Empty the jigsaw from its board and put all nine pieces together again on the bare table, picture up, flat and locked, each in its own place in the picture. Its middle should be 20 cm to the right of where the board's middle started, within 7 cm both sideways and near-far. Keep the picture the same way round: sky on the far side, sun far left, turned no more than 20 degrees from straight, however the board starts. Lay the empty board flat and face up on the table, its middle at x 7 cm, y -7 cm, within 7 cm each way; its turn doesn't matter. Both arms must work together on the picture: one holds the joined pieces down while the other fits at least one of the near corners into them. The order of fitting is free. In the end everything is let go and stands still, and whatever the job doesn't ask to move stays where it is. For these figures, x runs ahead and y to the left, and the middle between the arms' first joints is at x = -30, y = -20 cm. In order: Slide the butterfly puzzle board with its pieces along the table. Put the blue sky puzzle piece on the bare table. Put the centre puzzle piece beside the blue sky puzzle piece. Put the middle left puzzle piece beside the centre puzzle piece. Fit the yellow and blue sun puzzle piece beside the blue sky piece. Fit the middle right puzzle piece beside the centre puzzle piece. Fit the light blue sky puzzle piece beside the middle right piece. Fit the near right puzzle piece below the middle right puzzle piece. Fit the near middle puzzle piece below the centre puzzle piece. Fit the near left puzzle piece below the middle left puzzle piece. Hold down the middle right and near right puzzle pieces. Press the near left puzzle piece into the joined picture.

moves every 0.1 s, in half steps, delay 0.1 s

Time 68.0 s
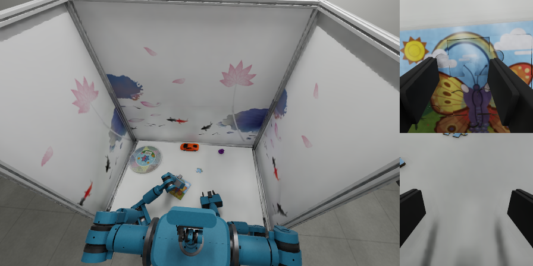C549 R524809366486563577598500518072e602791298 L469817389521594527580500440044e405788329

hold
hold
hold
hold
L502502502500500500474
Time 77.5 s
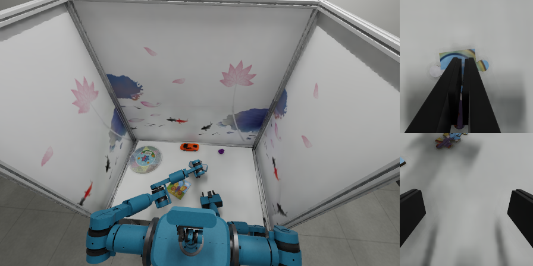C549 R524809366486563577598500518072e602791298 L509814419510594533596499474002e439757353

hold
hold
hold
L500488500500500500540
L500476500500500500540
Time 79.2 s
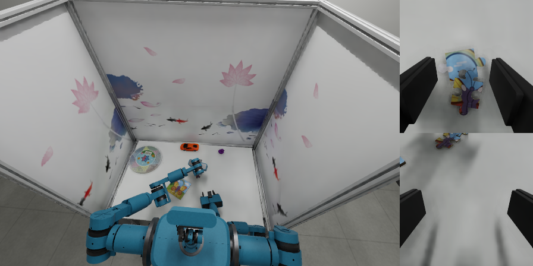C549 R524809366486563577598500518072e602791298 L508809418513593534594499467045e437757354

L496514496502510502500
L498512498502512502500
L498514498502512500500
L498512496502510500500
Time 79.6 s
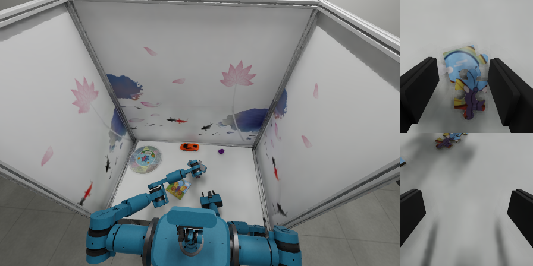C549 R524809366486563577598500518072e602791298 L508812418515593534591501459044e434759354

L498510498502506502500
L500508500502506502500
L500508498502508500500
L500508498502506500500e501512490
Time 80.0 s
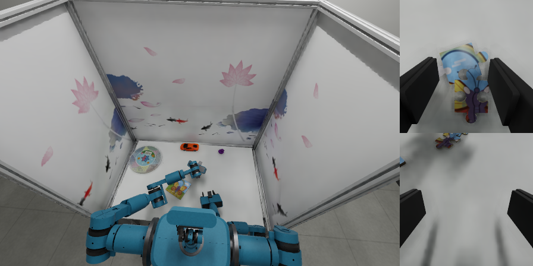C549 R524809366486563577598500518072e602791298 L508814417516592535589502454044e433760354

L500508498500506500500e505512490
L504506498500506500500
L502504500
L502504498500504500500
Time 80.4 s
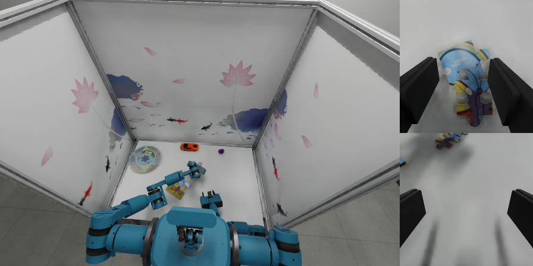C549 R524809366486563577598500518072e602791298 L508815417517592535587502451044e432762352

L500506498500506500500
L500506500
L502504500
L502504500
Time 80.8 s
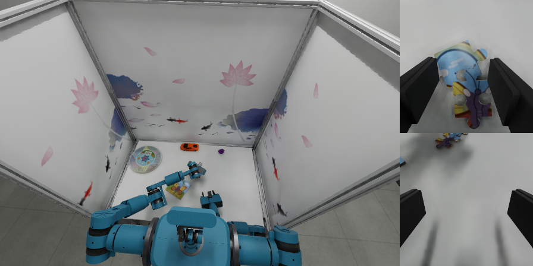C549 R524809366486563577598500518072e602791298 L508816417518592535586502449044e432763352

L502504500
L502504500e507508489
L502504500e509508489
L504504498
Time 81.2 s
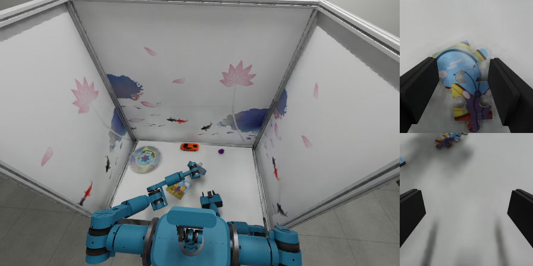C549 R524809366486563577598500518072e602791298 L509817417518592534586502449044e433763351

L504504498
hold
hold
hold
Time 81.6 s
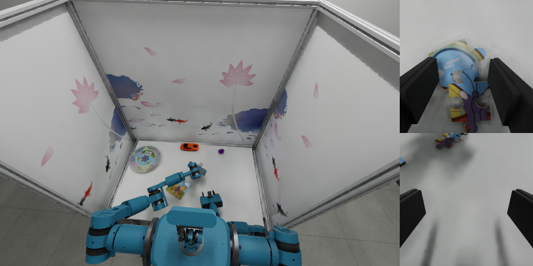C549 R524809366486563577598500518072e602791298 L509817417518592534586502449044e433763351

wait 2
L500500502502500500473
L502500504502500500473
L502504504500500500485
hold
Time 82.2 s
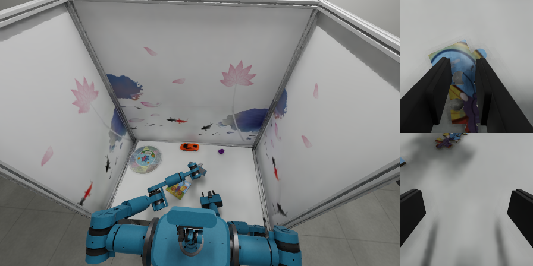C549 R524809366486563577598500518072e602791298 L509818417518592535586502449020e434764351

L502500500
L502502498
L502504500
L500504500
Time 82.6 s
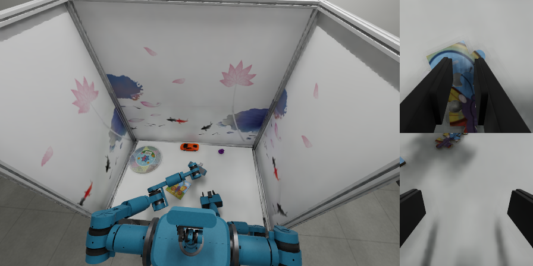C549 R524809366486563577598500518072e602791298 L510818417518592535586502449018e434764351

L500504498
hold
hold
hold
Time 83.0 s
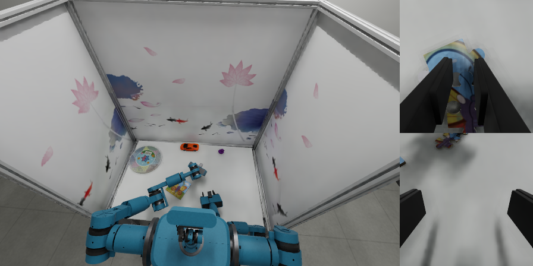C549 R524809366486563577598500518072e602791298 L510819417518592535586502449018e434764350

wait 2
L502502500
L504504500
L502504498
L502504498
L502504500
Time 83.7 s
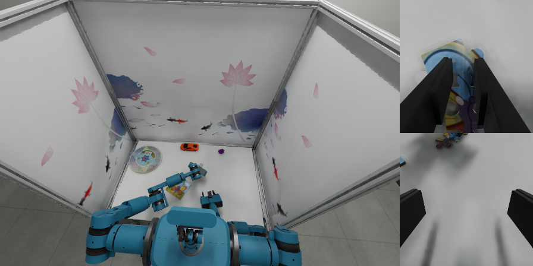C549 R524809366486563577598500518072e602791298 L510819417518592535586502449018e434764350

hold
L502502500
L502504500
L500504500
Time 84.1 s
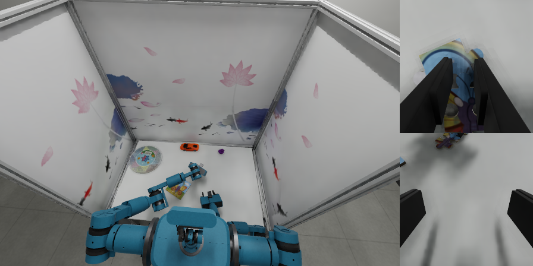C549 R524809366486563577598500518072e602791298 L511820417519592535586502449018e434764350

hold
hold
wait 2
L500502500500500500487
L500500498500500500487
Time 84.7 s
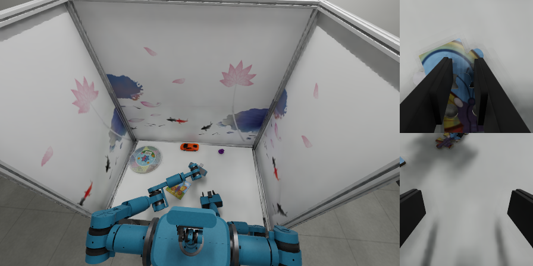C549 R524809366486563577598500518072e602791298 L511820417519592535586502449010e434764350

L500500498
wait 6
L500496502
L500492502
L502484502
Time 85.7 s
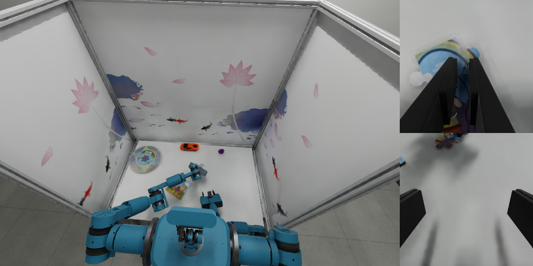C549 R524809366486563577598500518072e602791298 L511820417518592535586502449010e435764350

L502476502
L496484504500486500490
L492496505500472500490
L496494506500468500490
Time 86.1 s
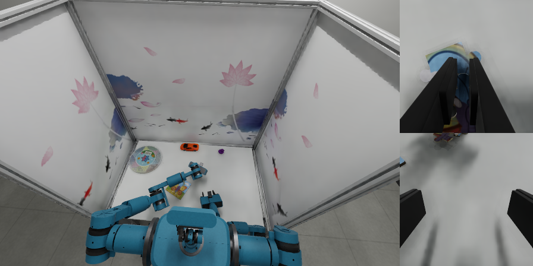C549 R524809366486563577598500518072e602791298 L510817418513592537592502462010e438762350

L499492508500468500490
L499492508500468500490
L498494506500468500490
L500498502500484498490
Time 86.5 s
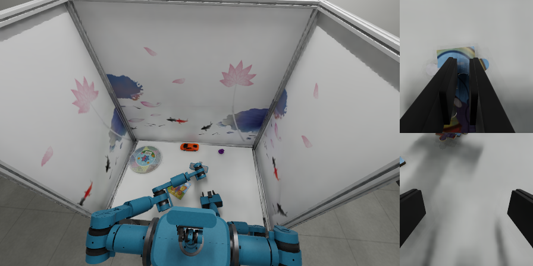C549 R524809366486563577598500518072e602791298 L509816419505592539599502484010e442760349

hold
L500502500
L498504500
L498504498
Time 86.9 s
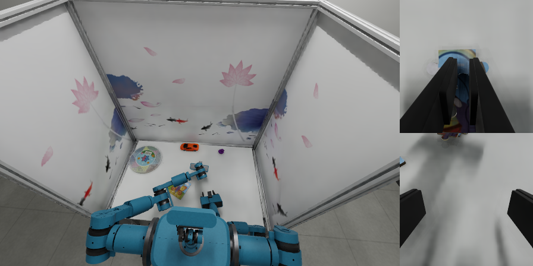C549 R524809366486563577598500518072e602791298 L509816419505592539599501484010e443759349

L498504498
L500504498
L498504500
L498504500
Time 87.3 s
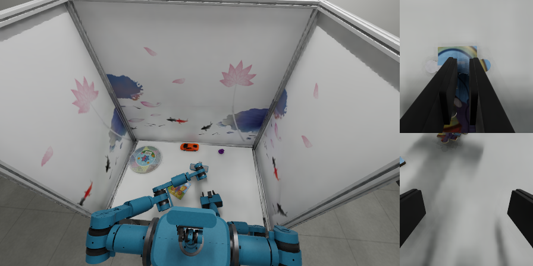C549 R524809366486563577598500518072e602791298 L509817419505592539599501484010e443760349

hold
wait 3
L498500500
L498502500
L498504500
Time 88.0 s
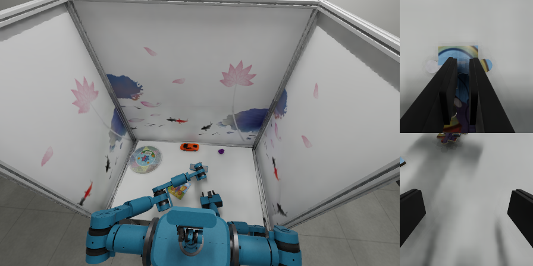C549 R524809366486563577598500518072e602791298 L508817419505592539599501484010e442760349

L496504500
L496504500
L498504500
L496504500
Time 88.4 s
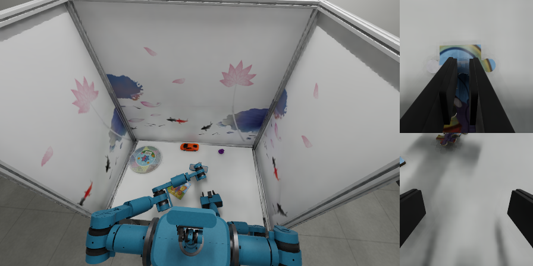C549 R524809366486563577598500518072e602791298 L508818419505592539599501484010e442761349

L496502500
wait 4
L500502500
L500504498
L498506498
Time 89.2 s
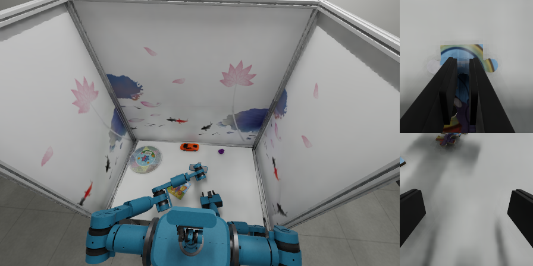C549 R524809366486563577598500518072e602791298 L507819418505592539599501484010e441761349

L498506500
L498504500
L498502498
hold
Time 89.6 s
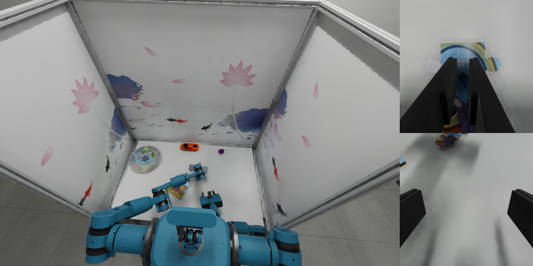C549 R524809366486563577598500518072e602791298 L507820418505592539599501484010e441762348

hold
hold
hold
L500500500500500500514
L500500500500500500509
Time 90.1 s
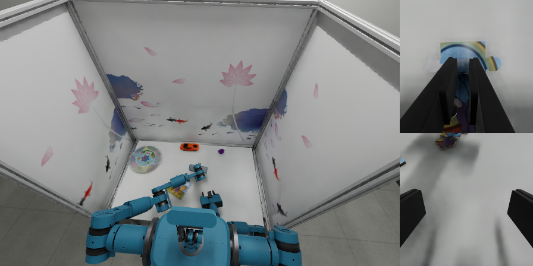C549 R524809366486563577598500518072e602791298 L507820418505592539599501484015e441762348

hold
hold
hold
hold
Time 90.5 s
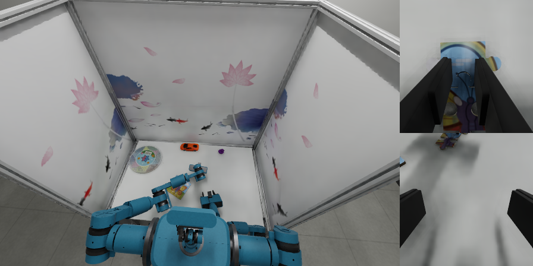C549 R524809366486563577598500518072e602791298 L507820418505592539599501484019e441762348

hold
L502488500500500502540
L502476502500500500540
L504472502502500500527
L502476500500500500512
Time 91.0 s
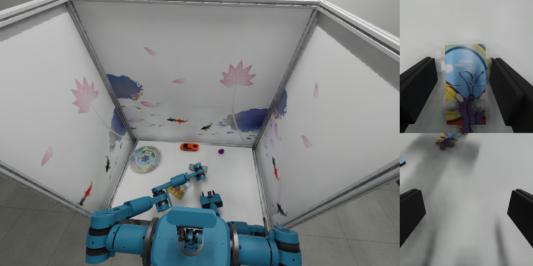C549 R524809366486563577598500518072e602791298 L507816418504592539599502484059e441761349

L502486500
L502496502
hold
hold
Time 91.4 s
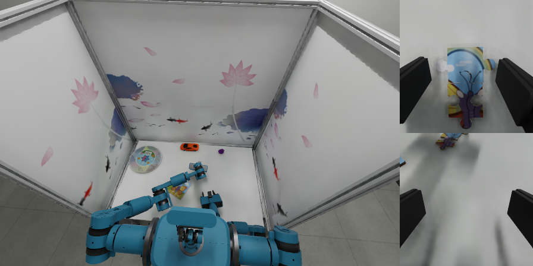C549 R524809366486563577598500518072e602791298 L507814419504592539599502484059e441760349

hold
L491500493500510500484
L481500485500520502484
L477504486500520502494
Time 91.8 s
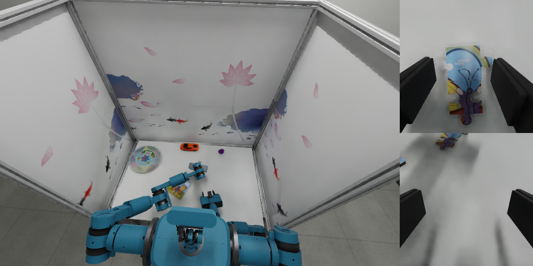C549 R524809366486563577598500518072e602791298 L506814417507592539597502477045e438762350

L479502486498524502500
L477500484498526502500
L481500489500518502500
L481500489500518502500
